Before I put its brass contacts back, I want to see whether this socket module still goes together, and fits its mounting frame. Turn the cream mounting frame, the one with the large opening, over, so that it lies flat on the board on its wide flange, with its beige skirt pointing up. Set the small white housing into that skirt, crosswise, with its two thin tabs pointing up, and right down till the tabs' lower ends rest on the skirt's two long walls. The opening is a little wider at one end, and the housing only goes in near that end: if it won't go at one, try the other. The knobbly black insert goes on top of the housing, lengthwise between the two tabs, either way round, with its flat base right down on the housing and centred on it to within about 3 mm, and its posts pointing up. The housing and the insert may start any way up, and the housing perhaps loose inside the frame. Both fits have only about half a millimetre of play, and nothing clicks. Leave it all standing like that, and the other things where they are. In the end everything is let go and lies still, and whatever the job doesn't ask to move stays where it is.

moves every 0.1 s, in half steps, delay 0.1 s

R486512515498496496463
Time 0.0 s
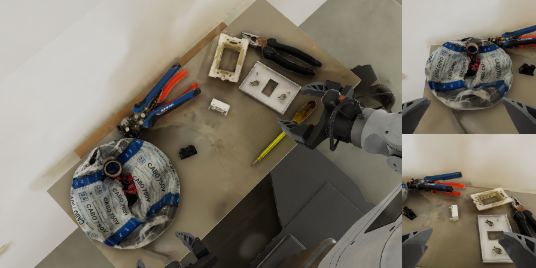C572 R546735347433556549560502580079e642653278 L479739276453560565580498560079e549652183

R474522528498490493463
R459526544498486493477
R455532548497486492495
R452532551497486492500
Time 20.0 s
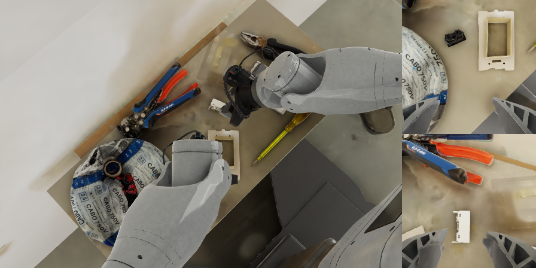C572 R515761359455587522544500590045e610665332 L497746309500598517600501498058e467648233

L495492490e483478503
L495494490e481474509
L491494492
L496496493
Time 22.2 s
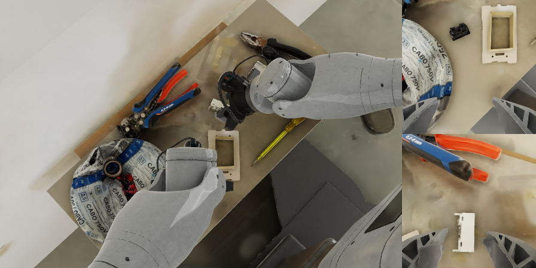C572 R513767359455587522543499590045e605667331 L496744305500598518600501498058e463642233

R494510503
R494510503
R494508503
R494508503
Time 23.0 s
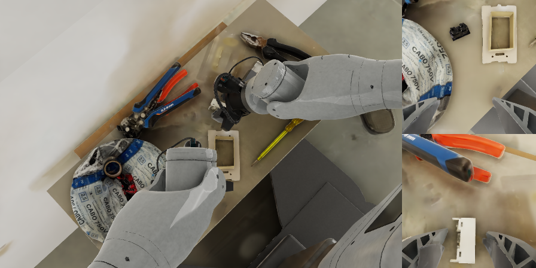C572 R511770360456587522543499590045e601667331 L496744305500598518600501498058e463642233

hold
R500500500501500499460
R500500500501500499460
R501500501500500500470
R501500501500500500486
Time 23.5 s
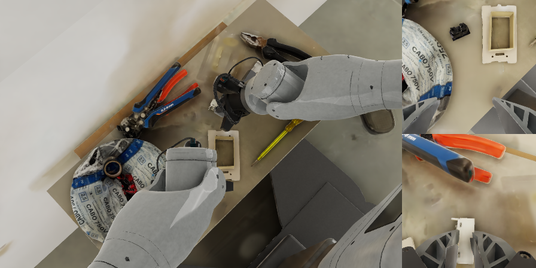C572 R511770360456587522543499590015e601667331 L496744305500598518600501498058e463642233

R501500501500500500487
R503500503500500500487
R503486503
R501472501
R500466500
R501466499
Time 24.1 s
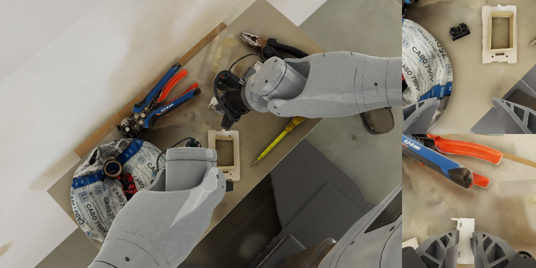C572 R511767360456587522543499590015e603667331 L496744305500598518600501498058e463642233

R503480500
R503496500
R504502501
R503502500
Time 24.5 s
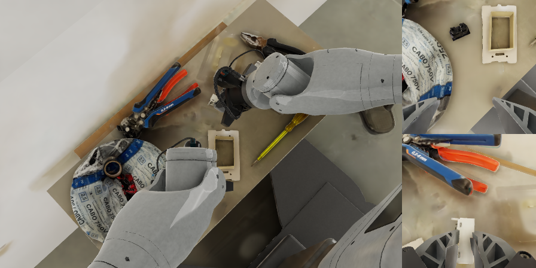C572 R511763360455587522543499590015e605666332 L496744305500598518600501498058e463642233

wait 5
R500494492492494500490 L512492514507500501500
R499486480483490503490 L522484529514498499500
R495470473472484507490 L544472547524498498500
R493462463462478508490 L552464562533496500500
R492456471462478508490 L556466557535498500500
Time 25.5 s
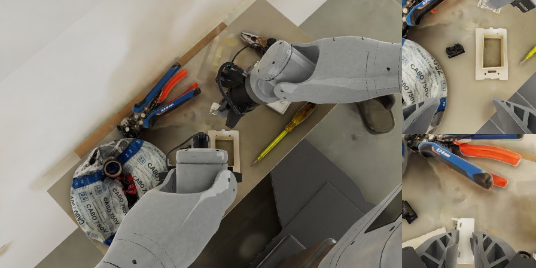C572 R511760353452588501534517593015e607663336 L501740313499595531600501500058e464643232

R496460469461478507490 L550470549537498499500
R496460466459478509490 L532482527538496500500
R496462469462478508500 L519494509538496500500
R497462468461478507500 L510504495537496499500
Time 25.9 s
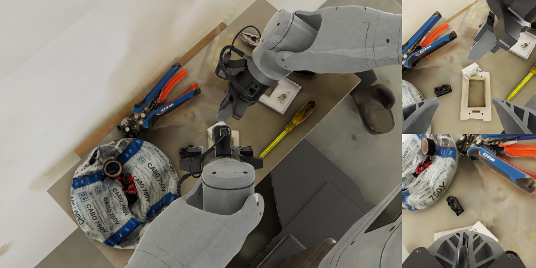C572 R510751344449579466516548586000e605659343 L508733324497581558600502503058e466647230

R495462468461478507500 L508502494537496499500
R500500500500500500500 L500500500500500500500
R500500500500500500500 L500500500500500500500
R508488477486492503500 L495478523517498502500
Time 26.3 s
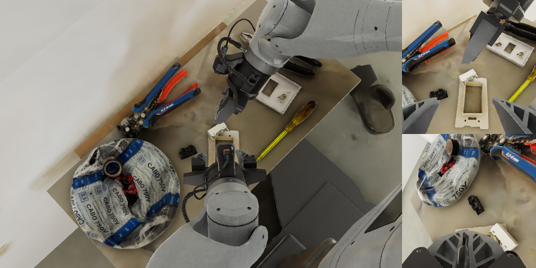C572 R510747340450571450508561579000e600657347 L509733324496572569600500505058e468648225

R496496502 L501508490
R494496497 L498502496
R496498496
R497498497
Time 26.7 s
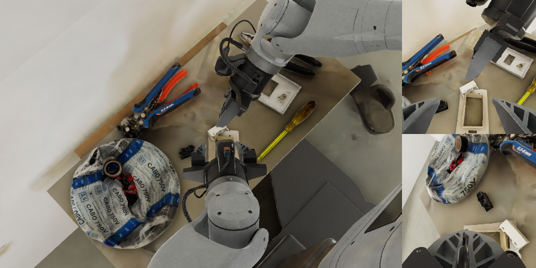C572 R510746339451569446506564577000e600657347 L509732325496569572600500506058e468648225

hold
R497498497
hold
hold
hold
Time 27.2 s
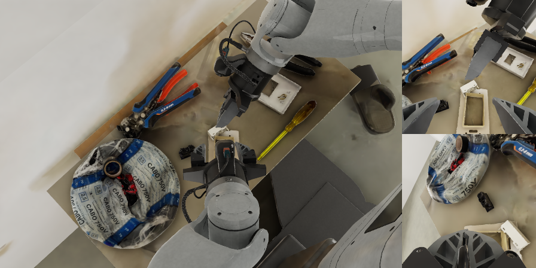C572 R510746338451569446506564577000e601656347 L509732325496569572600501506058e468648225

hold
R515498514508500500540 L500502500502514504500
R531496526517500499540 L500504500502528510500
R558498549530498500540 L493510499501544517500
R574496558540496501540 L494510500502558521500
R581494562543498501534 L489512500504560525500
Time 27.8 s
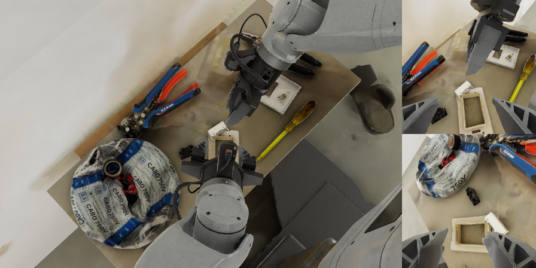C572 R517745345451576458504550586053e609653348 L511733325510568573597509479058e465644226

R581494559540498501518 L489512500504560525500
R581494559540496501505 L492510500502562524500e484472523
R583494561541496500500 L492510503502562524500e488476527
R583494561541498500500 L492510503504560523500
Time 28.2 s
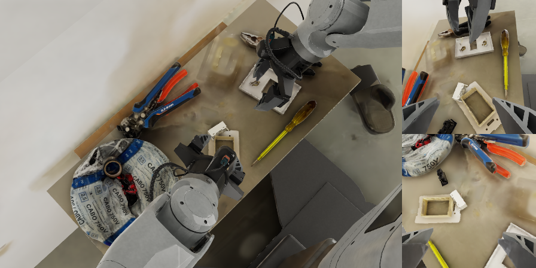C572 R532744358450584482501522598078e625644350 L510735325530569565575525438058e460637231

R583494558541498500500 L493510504505562524500
R553498531521498498500 L492512503504562525500
R523502505 L492512503502560527500
R503500503e504506493 L490512505502560530500
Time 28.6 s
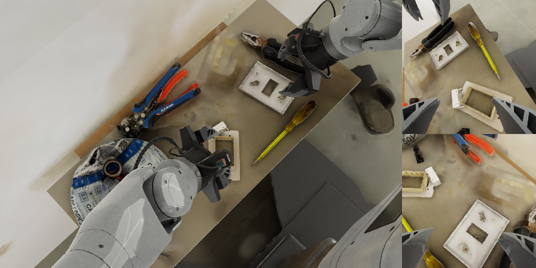C572 R544743367450586499499501600078e634637349 L510737325545574550534537414058e459632240

R503500506e504506493 L493514504502562530500
R504502501 L493516507504560531500e512490555
R503502500 L493518507504558534500e516494553
L499520513504554537500
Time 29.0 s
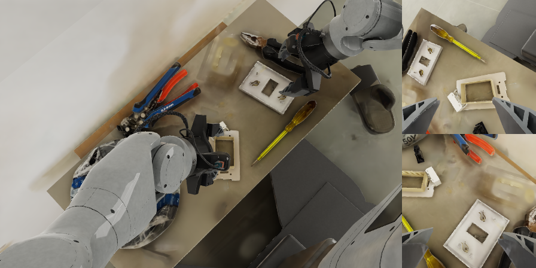C572 R544743367450586499499501600078e634637349 L509741325545584531484542411058e461629252

L502522515504552539500
L503530517507540545500
L502534521512530549500
L513538518512524549500
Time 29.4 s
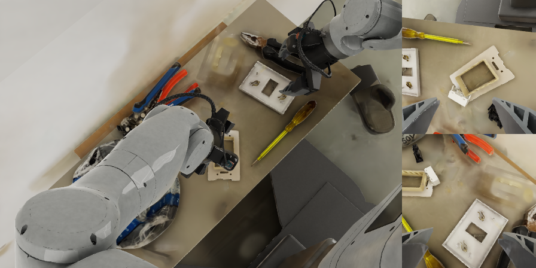C572 R544743368450586499499500600078e635637349 L509746329525594524444534424058e466628265

L513540521512518549500
L518542516513516548500e561540546
L513544518515514549500e571548541
L516546518513512548500
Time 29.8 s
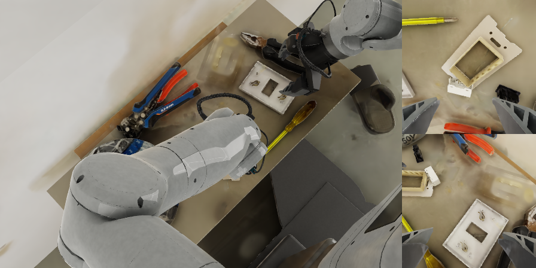C572 R544743367450586499499501600078e635637349 L510753335493594533425517436058e477633275

L516544521513514550500
L507528510508510529500
L504512498502504507500
L490500502
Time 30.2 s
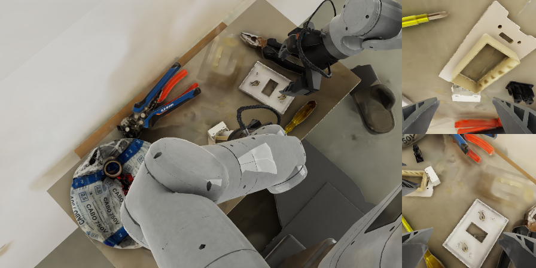C572 R544743367450586499499501600078e635637349 L513760338472587541418502442058e492641282

L496500502
L496500502
hold
hold
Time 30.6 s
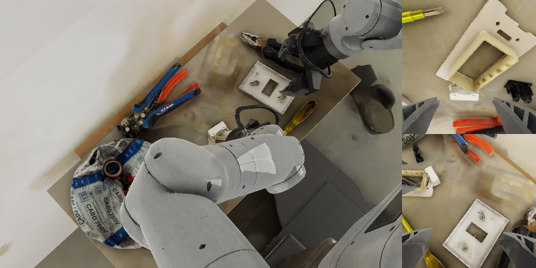C572 R544743367450586499499501600078e635637349 L513760338472587541418501442058e492641282

hold
L496514507
L492528514499502501500
L492530512
L495522509
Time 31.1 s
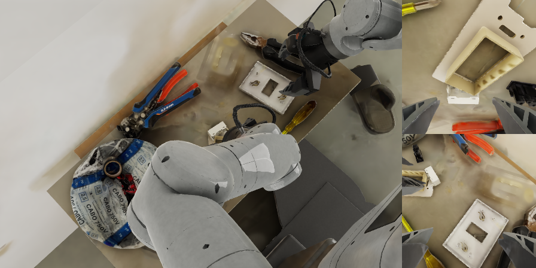C572 R544743367450586499499501600078e635637349 L511763340472587541418500443058e494643281

L497518506
L500516506
L499514504
L499512504
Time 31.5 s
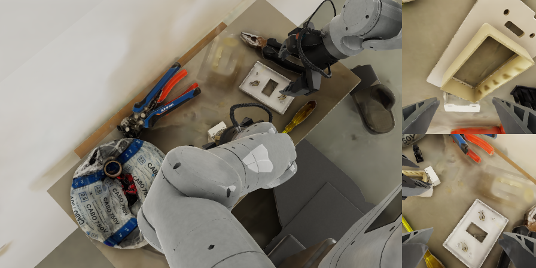C572 R544743367450586499499501600078e635637349 L510767341471587541418500443058e497646280

L500510503e505516488
L502510504e505516488
L499512501
L499508501
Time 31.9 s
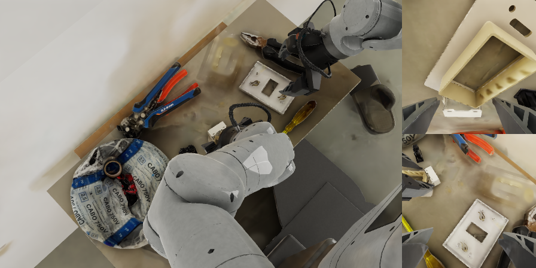C572 R544743367450586499499501600078e635637349 L509769342471587541418500443058e498648279

L503504503
L504502501
L504500501
L506500500
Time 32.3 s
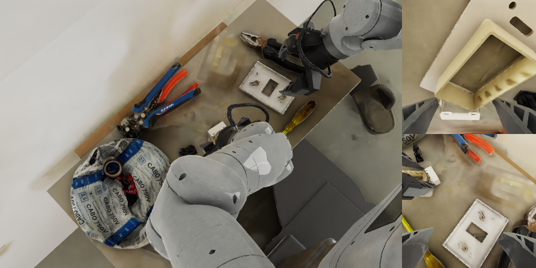C572 R544743367450586499499501600078e635637349 L509770342471587541418500443058e498649279

L506500500
L504500501
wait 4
L501500501
hold
L501500501500500500460
L500500500499500501460
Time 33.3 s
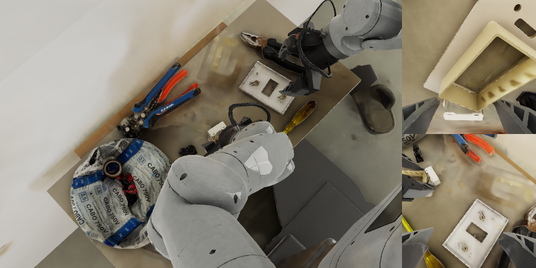C572 R544743367450586499499501600078e635637349 L510770343472587541418500443051e499649279

L500500500500500500460
L500500500500500500460
L499500499500500500460
L499500499500500500460
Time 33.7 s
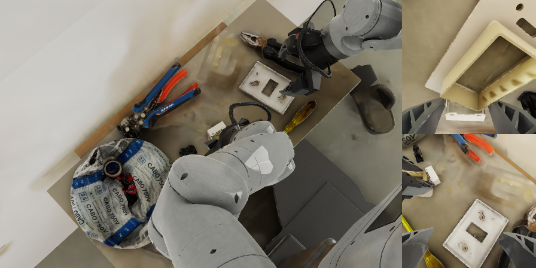C572 R544743367450586499499501600078e635637349 L510770343472587541418500443044e499649279

L497486500
L497472503
L497464506
L497464506
L497478503
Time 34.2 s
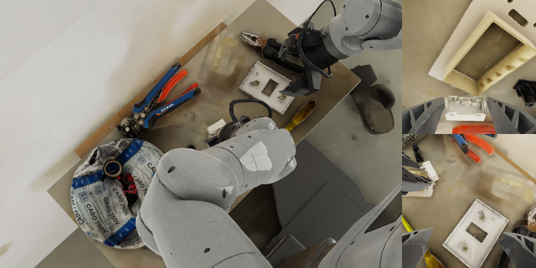C572 R544743367450586499499501600078e635637349 L510765343472587541418500443044e495646280

L499492501
hold
hold
hold
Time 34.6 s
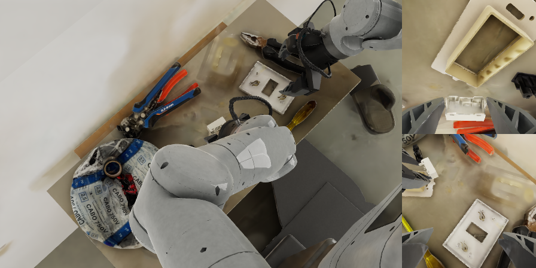C572 R544743367450586499499501600078e635637349 L510763343472587541418500443044e493644280

L500496492503490491490
L502494483505482480490
L506488470507470466490
L509484461510460454490
L510482460511458450490
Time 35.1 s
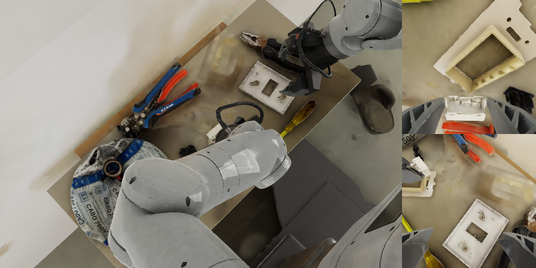C572 R544743367450586499499501600078e635637349 L510761338481589541431517430044e485644274

L510480460511458450490
L511482461511458450490
L510484463511458450490
L509490476510458452490
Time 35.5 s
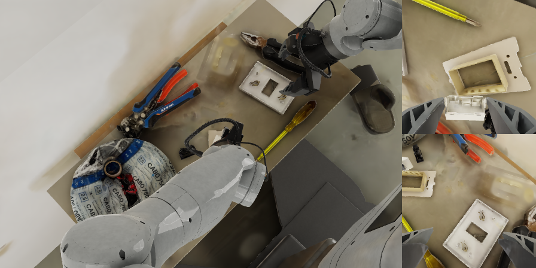C572 R544743367450586499499501600078e635637349 L511758330500589545466543416044e473645257

L508496488510456452490
L507496496512456451490
L501500493511456453490
L500500494510456452490
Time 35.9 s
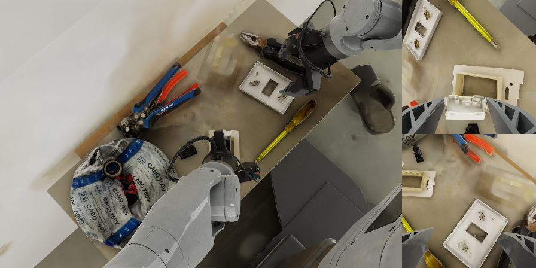C572 R544743367450586499499501600078e635637349 L513756328516582555511554416044e471650241

L498500496510458452490
L497502494510458454490e526530442
L497502494510456454490e533532446
L500502494510456452490
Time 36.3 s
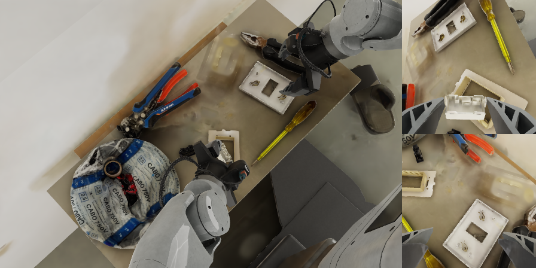C572 R544743367450586499499501600078e635637349 L513755328525570567554547431044e474656230

L497504494511456453490
L496504496510456454490
L498506493508458453490
L501502499510458452490
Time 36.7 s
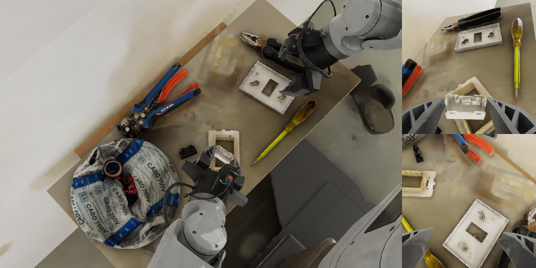C572 R544743367450586499499501600078e635637349 L512755327523555580586526457044e481661222

L501504496510456452490
L501506496511456453490
L501510493510458454490
L503524494506472467490
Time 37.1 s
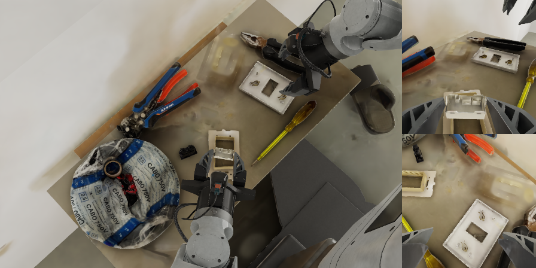C572 R544743367450586499499501600078e635637349 L512755327513541590599494488044e490666220

L503536497502484480490
L499526499500492492490
L500510497e515506498
Le510504495
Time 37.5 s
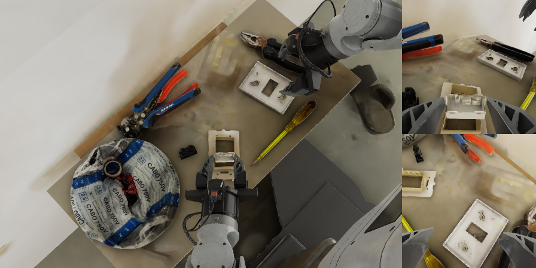C572 R544743367450586499499501600078e635637349 L512759327509538592598482498044e496669221

hold
L504500501
L504500501
hold
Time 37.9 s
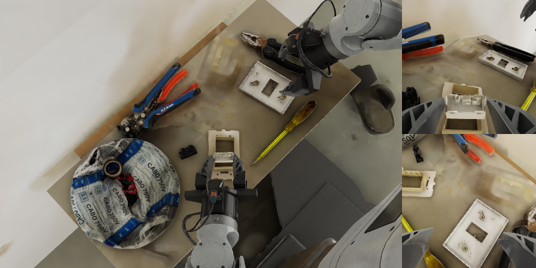C572 R544743367450586499499501600078e635637349 L512759327508538592598481499044e497670221

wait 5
L500502497
L498506496
L498508496
L499508499
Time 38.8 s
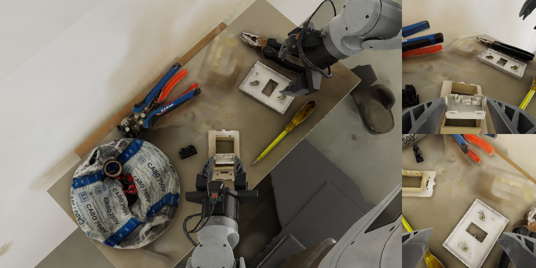C572 R544743367450586499499501600078e635637349 L512760326509538592598481498044e498670221

L497508500
L494506500501500501490
L492504500
L492502500500500506490
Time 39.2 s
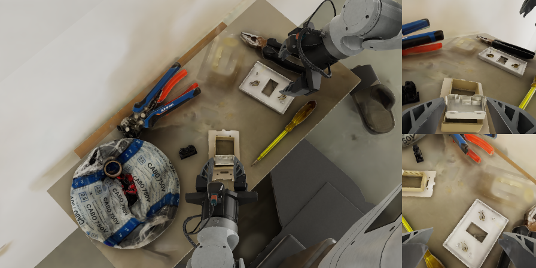C572 R544743367450586499499501600078e635637349 L512762326509538592598482498044e499670222

L493502502499502510490
L499502501500502511490
L499502501500502511490
L500504500498502511490
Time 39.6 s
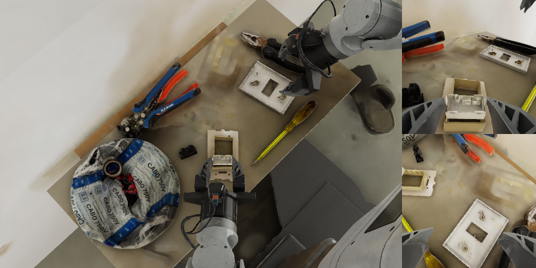C572 R544743367450586499499501600078e635637349 L511762326507538592599488497044e499670222

L500504500496502513490
L501504501492500512490
L500506500488500510490
L501502501489502506490
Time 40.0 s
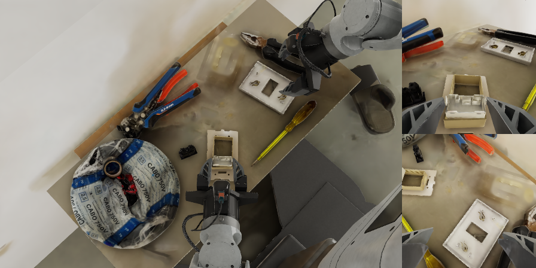C572 R544743367450586499499501600078e635637349 L512764326504543590600497497044e498670222

L499504501487500505490
L497506500490500502490
L500504500494500500490
L497506497
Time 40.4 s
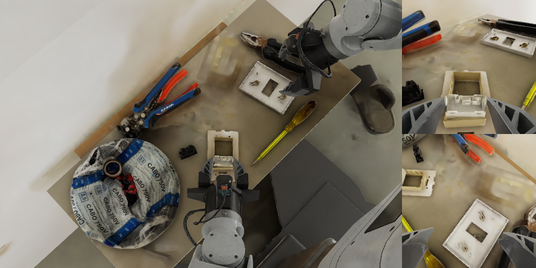C572 R544743367450586499499501600078e635637349 L512765326504550587600499496044e497669222

L497504497
L497504497
hold
hold
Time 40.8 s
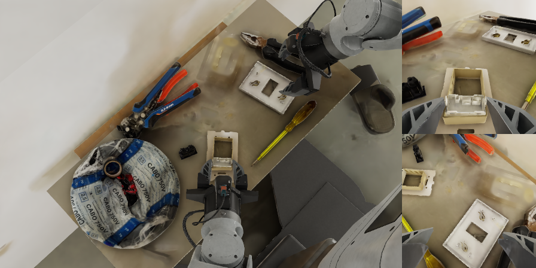C572 R544743367450586499499501600078e635637349 L511766326503551586600499497044e496669222

hold
L500500500500500500514
L500500500500500500514
L499500501500500500512
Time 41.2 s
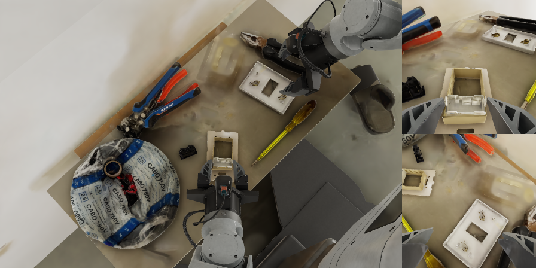C572 R544743367450586499499501600078e635637349 L512766325503551586600499497050e497669222

hold
hold
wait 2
L501488493
L501476484
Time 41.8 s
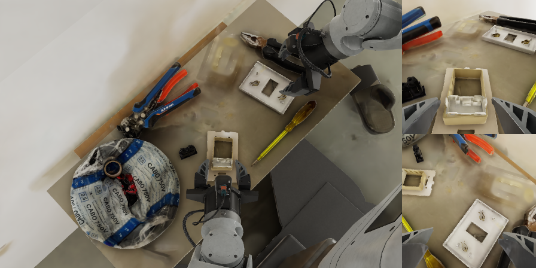C572 R544743367450586499499501600078e635637349 L512765326503551586600499497057e496669221

L499468463
L501466449
L503480465
L505494488
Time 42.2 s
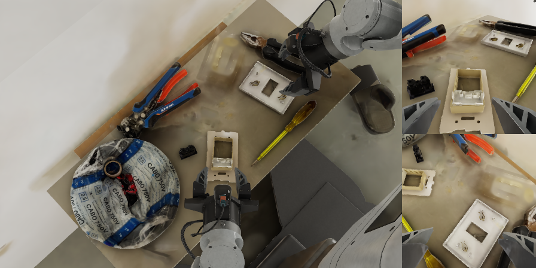C572 R544743367450586499499501600078e635637349 L511759319503551586600499497057e492666214

hold
hold
hold
L479500508494494500500
L458500518489488498500
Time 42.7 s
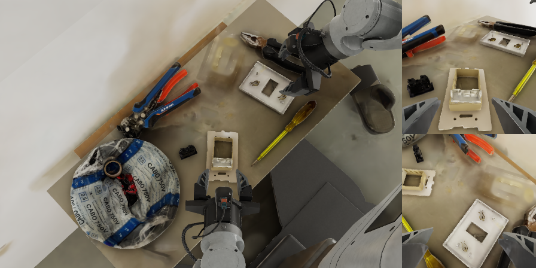C572 R544743367450586499499501600078e635637349 L511759318503552585600499497057e491665213

L426494538481478496500
L408492549473472497500
L436486542470466497500
L468486528470464497500
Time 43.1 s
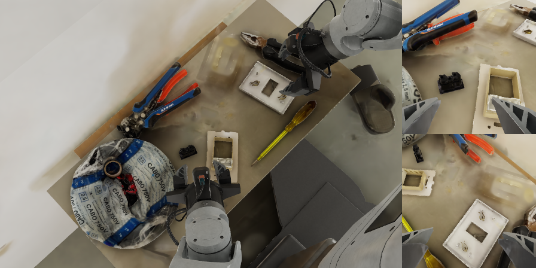C572 R544743367450586499499501600078e635637349 L497760323490567574599498515057e490665216

L495492514469466493500
L492492512467464494500
L496492510483478498500e533518523
L502492510499494499500e519508504
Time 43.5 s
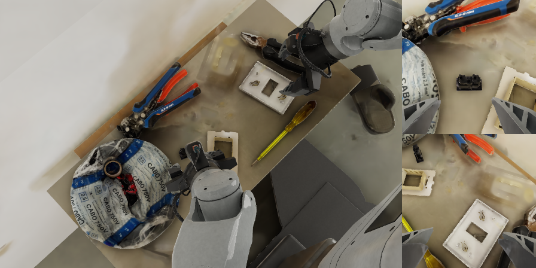C572 R544743367450586499499501600078e635637349 L494759326477582552592502539057e494668223

L498502496
hold
hold
L495514512501502499500
L492526520
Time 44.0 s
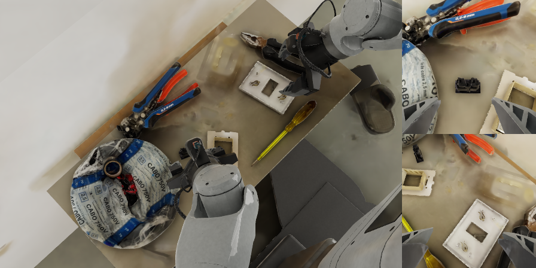C572 R544743367450586499499501600078e635637349 L494760326477583551592501540057e496669224

L487526520501502501500
L492520514
L493518510
L496514510
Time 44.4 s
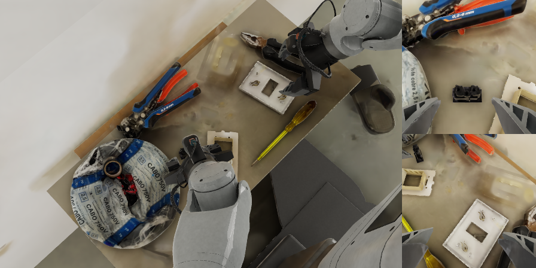C572 R544743367450586499499501600078e635637349 L493764330478582552592500539057e496670228

L495512509
L496510507
L496508507
L499508507
